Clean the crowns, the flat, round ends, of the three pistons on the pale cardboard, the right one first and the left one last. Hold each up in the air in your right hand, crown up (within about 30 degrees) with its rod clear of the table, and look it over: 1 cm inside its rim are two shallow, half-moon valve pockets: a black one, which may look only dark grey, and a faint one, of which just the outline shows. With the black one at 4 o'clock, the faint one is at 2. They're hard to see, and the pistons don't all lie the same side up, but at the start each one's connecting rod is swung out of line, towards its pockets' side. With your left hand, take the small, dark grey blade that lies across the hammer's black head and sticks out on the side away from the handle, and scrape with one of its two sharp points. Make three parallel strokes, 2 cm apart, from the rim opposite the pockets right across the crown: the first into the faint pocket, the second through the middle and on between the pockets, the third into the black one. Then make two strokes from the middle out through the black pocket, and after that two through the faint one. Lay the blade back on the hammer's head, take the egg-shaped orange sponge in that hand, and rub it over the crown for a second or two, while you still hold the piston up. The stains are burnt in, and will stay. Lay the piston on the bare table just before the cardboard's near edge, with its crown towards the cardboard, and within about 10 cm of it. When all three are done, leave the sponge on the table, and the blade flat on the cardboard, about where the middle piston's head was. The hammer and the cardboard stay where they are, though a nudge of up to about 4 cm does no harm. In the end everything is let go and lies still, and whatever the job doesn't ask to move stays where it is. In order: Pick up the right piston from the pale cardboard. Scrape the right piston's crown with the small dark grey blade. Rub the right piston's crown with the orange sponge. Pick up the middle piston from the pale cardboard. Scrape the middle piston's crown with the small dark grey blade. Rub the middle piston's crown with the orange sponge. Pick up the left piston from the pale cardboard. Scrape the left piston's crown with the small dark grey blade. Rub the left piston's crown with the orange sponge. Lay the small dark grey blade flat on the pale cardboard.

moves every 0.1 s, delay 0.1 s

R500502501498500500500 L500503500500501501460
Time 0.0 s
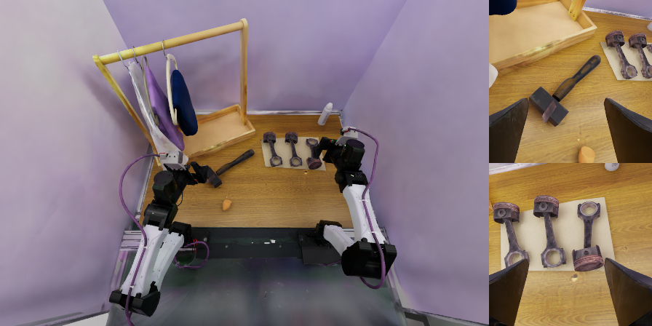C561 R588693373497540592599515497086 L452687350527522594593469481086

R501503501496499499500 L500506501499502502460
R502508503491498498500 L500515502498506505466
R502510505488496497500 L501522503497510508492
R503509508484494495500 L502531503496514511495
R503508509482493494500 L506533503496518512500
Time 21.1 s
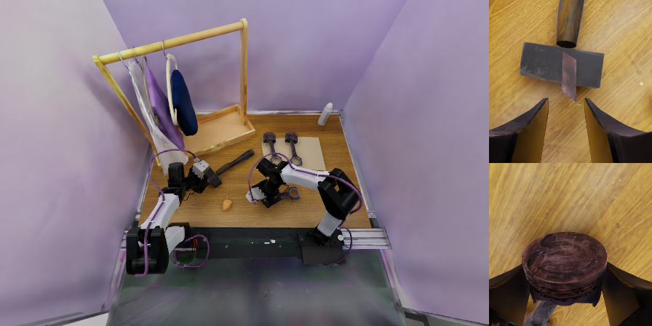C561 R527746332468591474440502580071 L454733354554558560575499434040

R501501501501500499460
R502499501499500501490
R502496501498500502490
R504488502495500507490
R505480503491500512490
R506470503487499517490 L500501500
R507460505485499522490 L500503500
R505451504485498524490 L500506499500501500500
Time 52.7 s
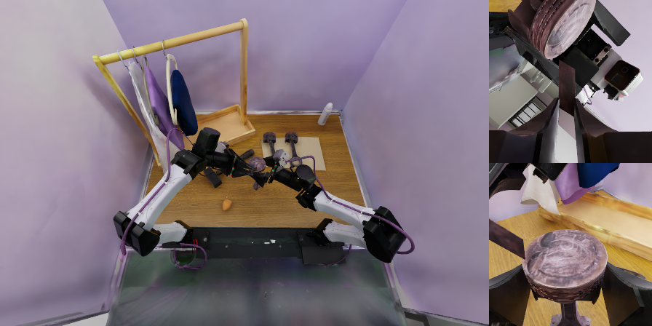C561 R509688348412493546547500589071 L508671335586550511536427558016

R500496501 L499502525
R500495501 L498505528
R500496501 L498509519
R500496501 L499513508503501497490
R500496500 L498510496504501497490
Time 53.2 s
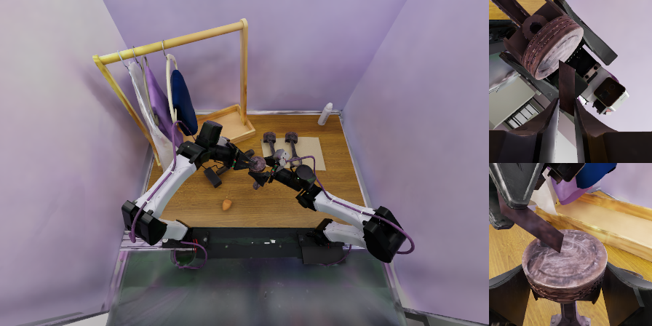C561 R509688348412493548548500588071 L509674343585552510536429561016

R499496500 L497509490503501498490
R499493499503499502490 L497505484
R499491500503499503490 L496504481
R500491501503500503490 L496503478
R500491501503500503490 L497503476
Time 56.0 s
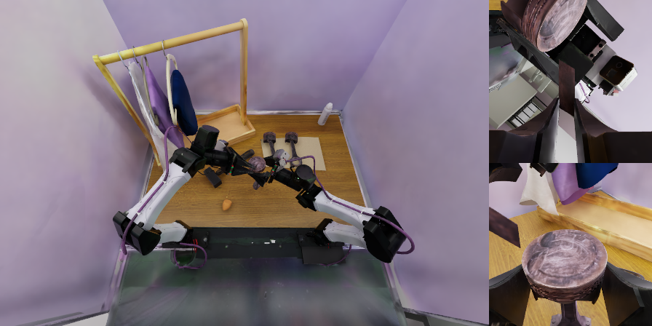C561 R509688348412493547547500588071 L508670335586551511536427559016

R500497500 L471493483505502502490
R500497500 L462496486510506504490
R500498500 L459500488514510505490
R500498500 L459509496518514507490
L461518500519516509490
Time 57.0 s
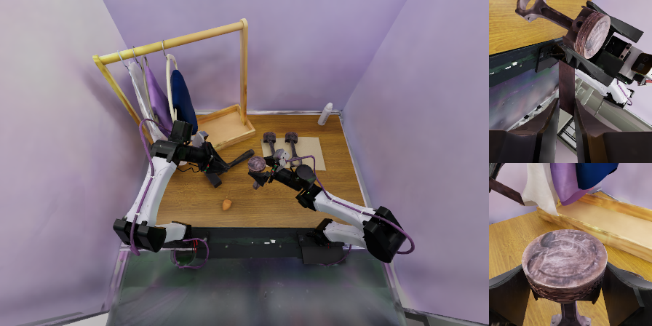C561 R509687348412492547547500588071 L483675341578560518554422530016

L474516504517515507490
L479512503513513505490
L478515505515513506490
L478518504517515507490
L476524506520515509490
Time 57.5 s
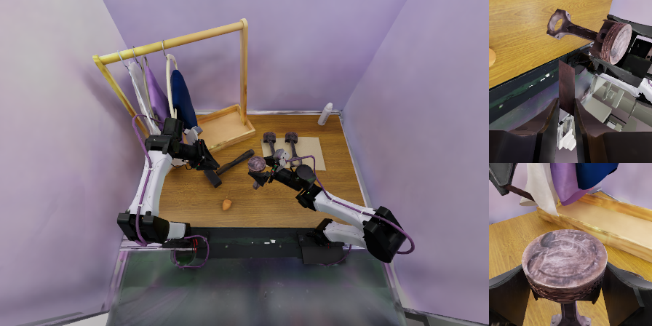C561 R509687348412492547547500588071 L474681345574564520564423508016

L477531507521515510490
L481539505521516511490
L484544505522515512490
L484543506524515513490
L484540507527514513490
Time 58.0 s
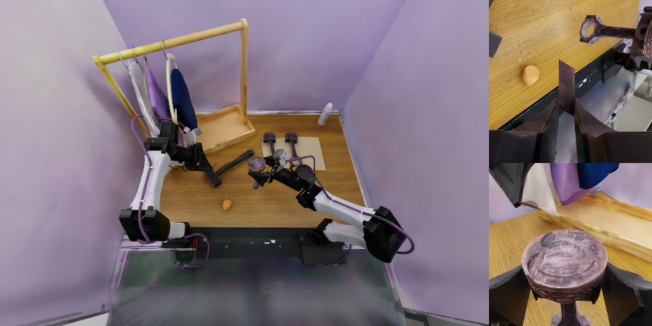C561 R509687348412492547547500588071 L466692348570567522571432481016

L484537509529514513490
L484538510529514513490
L484538512528514513490
L484538513528513513490
L484538513528513512490
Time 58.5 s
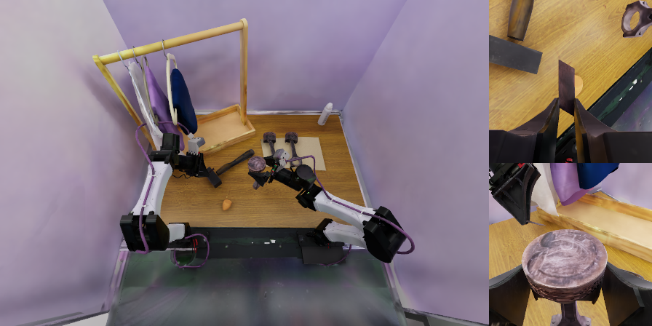C561 R509687348412492547547500588071 L460707350565569531573452452016

R500498500 L484538513529513512490
L484536514529514513490
L485536515529514513490
L487536515527513512490
R500498500 L490535513524511510490
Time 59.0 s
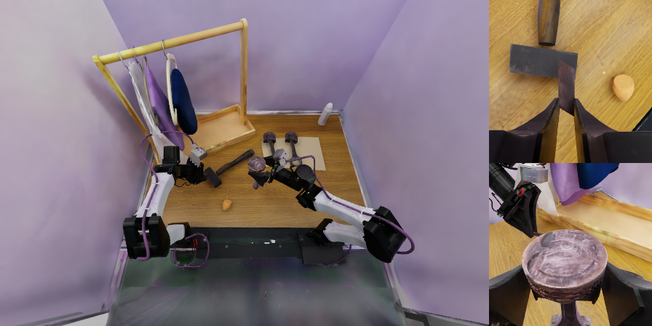C561 R509687348412492547547500588071 L455722352562568540569478431016

R500498500 L493525511518508507490
L497520511514505505490
L499517510510503503490
R500498500 L501521506507502502490
L502522502503501501490
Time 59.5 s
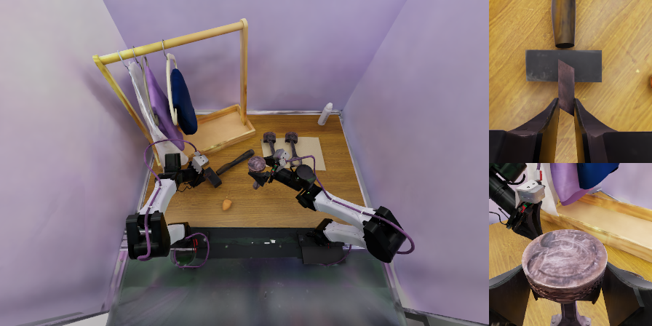C561 R509687348412492547547500588071 L453730356560564547564496423016

L503519501
L504516501
L505516500
R500498500 L505515498
L507514497
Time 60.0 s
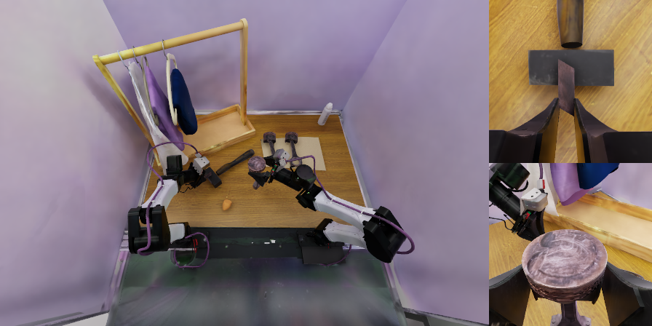C561 R509687348412492547547500588071 L452735358560563549564499423016

L509512498
L510510497
L509509496
R500498500 L507508494
L506508493
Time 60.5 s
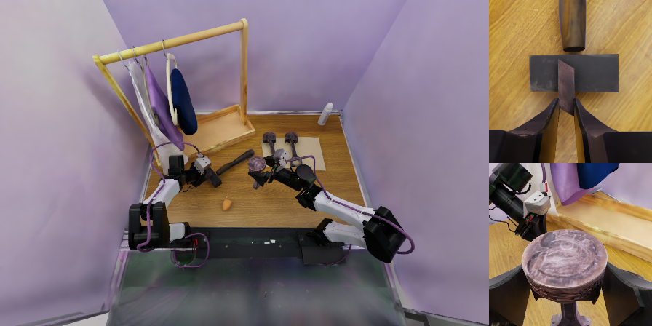C561 R509687348412492547547500588071 L453736360559563550563501423016

L506509492
R500498500 L506509492
L506509492497500499490
L505508492
L503504496
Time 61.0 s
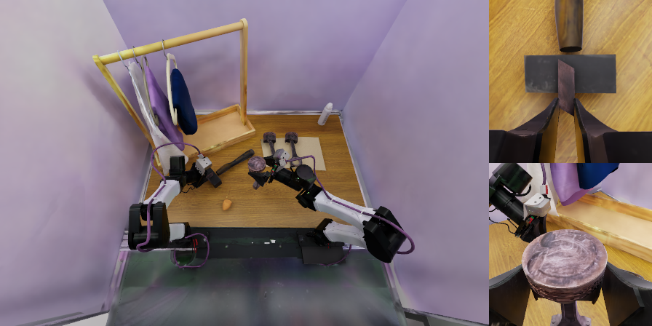C561 R509687348412492547547500588071 L454738359560564549563500423016

L501501499
hold
hold
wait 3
L500501499500500500524
L500501499500500500524
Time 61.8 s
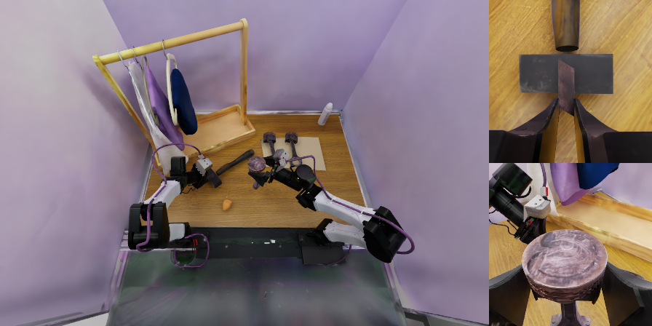C561 R509687348412492547547500588071 L455738358560564549564499423017

L500501499500500500522
hold
L500498501
L500498501
L500498501
L499497500
L497496499
L495489497
L492483495
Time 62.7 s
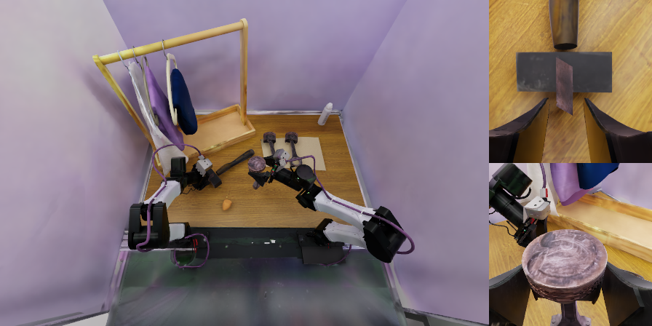C561 R509687348412492547547500588071 L455739358560564548564498423039

L495475491499499501500
L497468490499498502500
L506469485496493504531
L512474480492489506531
L520487470486483507522
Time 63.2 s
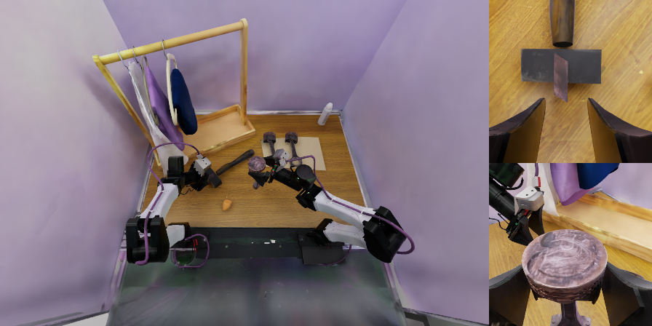C561 R509687348412492547547500588071 L455731354557565550565500424058

L521495467483478508500
R500498500 L519499467482473510500
R500498500 L516500468482470511500
L514498471483468512500
R500498500 L512496474485467512500
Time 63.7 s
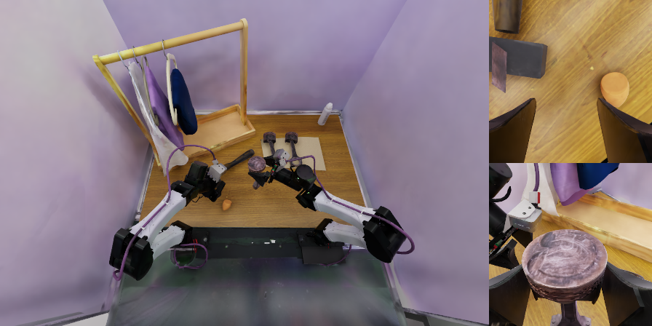C561 R509687348412492547547500588071 L468730339543579543575495435069

L505497484490472510500
L502499486491474509500
L501499488493477508500
L504497488493480508500
L506495490495484506500
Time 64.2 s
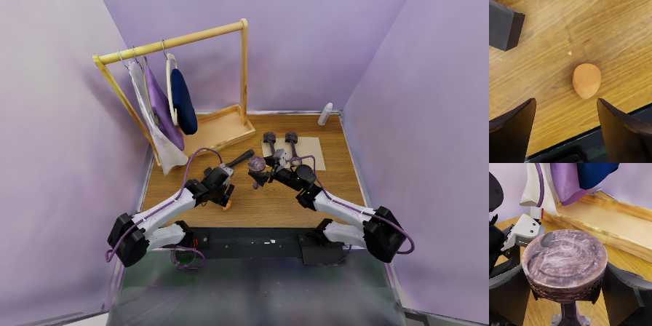C561 R509687348412492547547500588071 L474732331524589539589496455069

L502497493497486505500
L500498496498488505500
L500499496498490505500
L501499498498491504500
R500498500 L501498499499492504500
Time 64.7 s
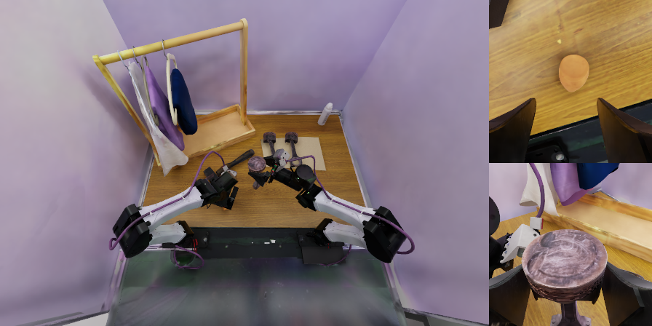C561 R509687348412492547547500588071 L476733326515592535594498465069

L500499500500493503500
L500500502501495503500
L499499503501496503500
L498498504502497503500
L497497505502497503500
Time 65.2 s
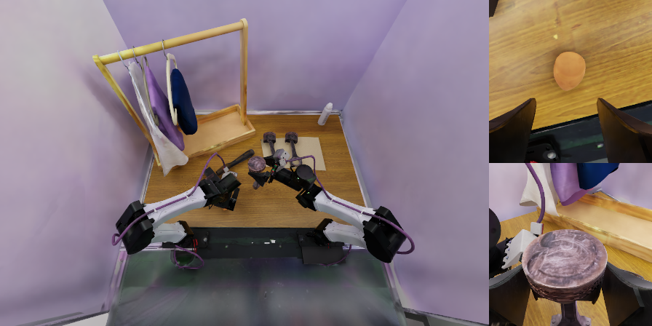C561 R509687348412492547547500588071 L477735325512593534595498470069

L497495505502498502500
L497495505502498502500
L497496505502498502500
L498496505502498502500
L498496504
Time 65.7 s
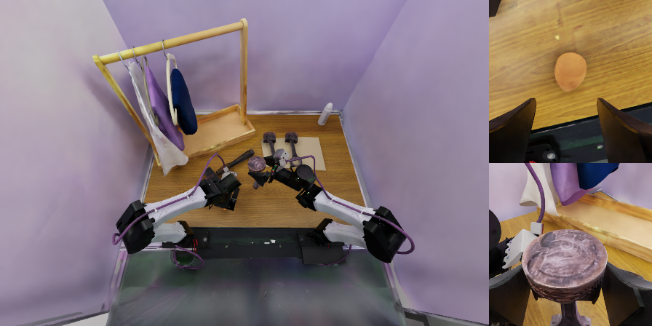C561 R509687348412492547547500588071 L477735325511593535596499471069

L498497502
L498499500
hold
hold
hold
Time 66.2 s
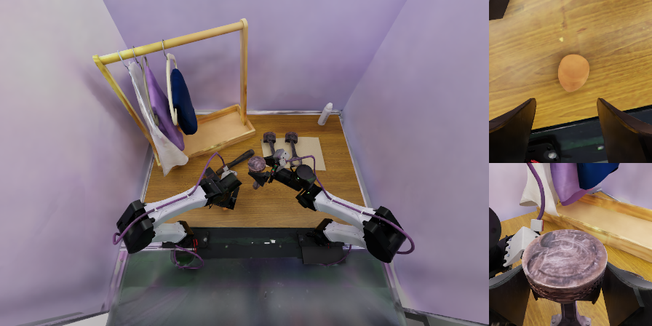C561 R509687348412492547547500588071 L477734326509593536596501472069

hold
R503498500 L502504500
R505498500 L504509501
R510498500 L507519503
R513500500 L510528505
R513503499 L509533507
R511509497 L507534507
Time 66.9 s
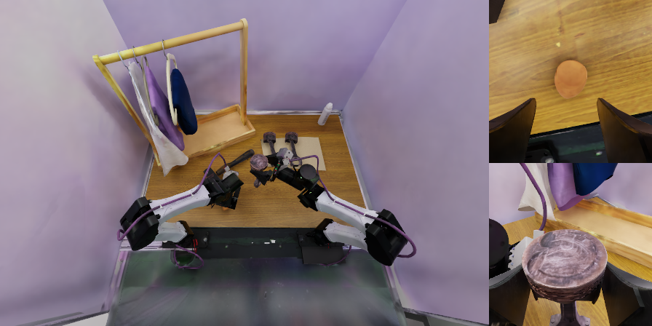C561 R512684349413489548549499587071 L478738327508593535596502473069

R505515496497497498490 L506526507
R502519495496497497490 L506520507502501497500
R500521495495497496490 L504513505501502497500
R500521496495498496490 L502509503
R500520497495499497490 L499508501
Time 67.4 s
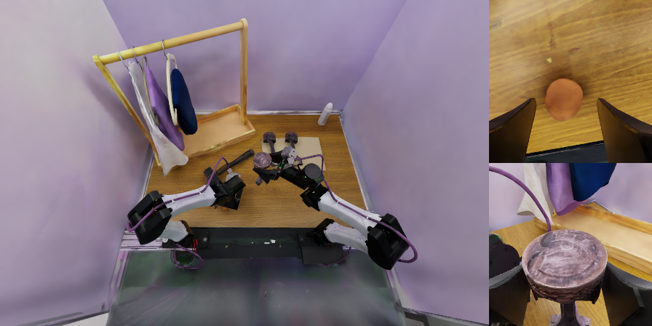C561 R514682349413486547548498588071 L480745329509593536596501473069

R500520497495499497490 L498507499
R500519497496499497490 L497508498
R500514498497499497490 L497508498
R500507500 L497507497499501500460
R499504501 L499504497499501500460
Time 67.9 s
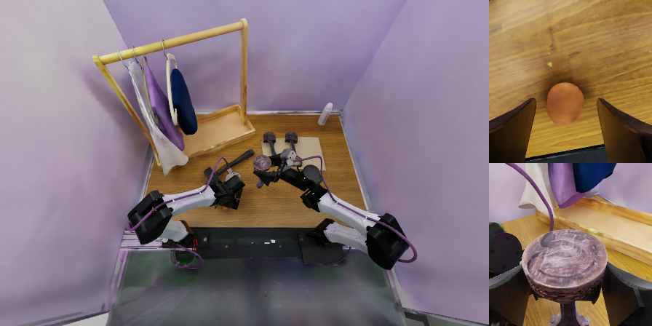C561 R514686348412490547547500588071 L480746329510593536596501472064

R499503501 L501502498499501500460
R499503501 L502500499500501500467
R500502501 L501500499500500500470
R500502502 L501500499500500500470
L501499499500500500470
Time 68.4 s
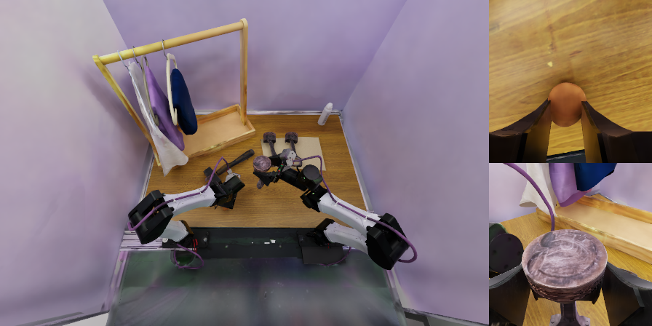C561 R514686348412491546547500588071 L480747329510593535596501471031

L501495499
L501490500
L501475500500500499490
L501460501500501499490
R498498500 L504447502501504497490
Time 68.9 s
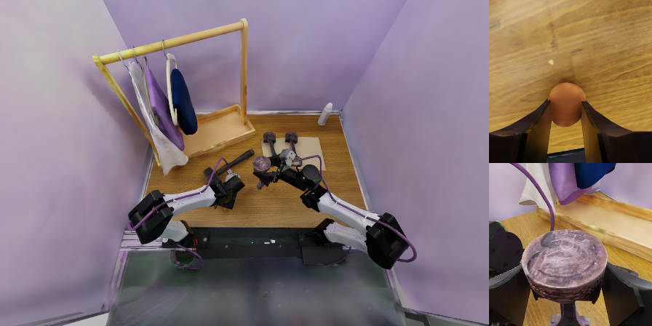C561 R514687348412492546547500588071 L480745328509593535596502471031

R496498500 L506440503502506495490
R495497500 L503444500502508496490
R493496500 L500448498501510497490
R490494500 L500449499501511497490
R487492499 L501447500501513496490
